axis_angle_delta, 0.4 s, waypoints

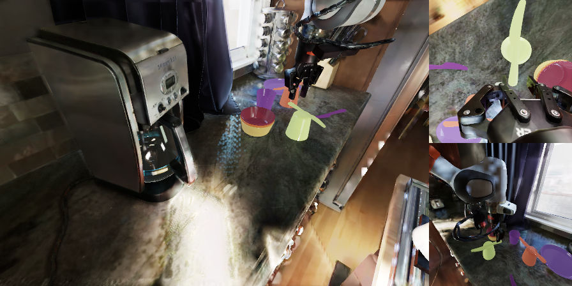R 483 -141 129, 0 0 -100, 42 91 0, 45. Camera 258 541 428, 52 -60 -61, -75 -67 1

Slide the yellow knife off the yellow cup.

position: -0.1 -0.1 -3.6; rotation: 0.26 -0.39 -0.88 0.7; gripper: 4.5
